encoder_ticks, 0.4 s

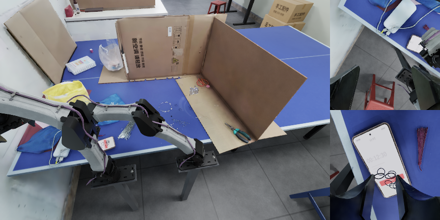R joints 71 142 131 -55 -3 -9, 179 308 70, 9 40 -91, 98 -17 2, 35. L joints 79 89 116 -92 23 39, 97 476 330, 45 31 -84, 57 -82 1, 87. Camera -306 14 793, 66 -12 -75, -18 -98 0
2854,3659,3537,1423,2016,1946,35,2952,3057,3367,996,2307,2494,87

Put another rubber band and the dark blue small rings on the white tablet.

2856,3705,3543,1420,2014,1961,33,2952,3057,3367,996,2307,2494,87
